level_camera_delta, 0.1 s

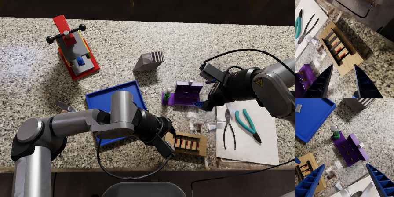R 245 690 279, -36 90 24, 55 -1 84, 97. L 125 782 129, 60 79 -11, -65 40 -64, 47. Camera 848, 5 94 35, 100 -6 0

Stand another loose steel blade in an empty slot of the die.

R500500500500500500501 L468501505525522510499
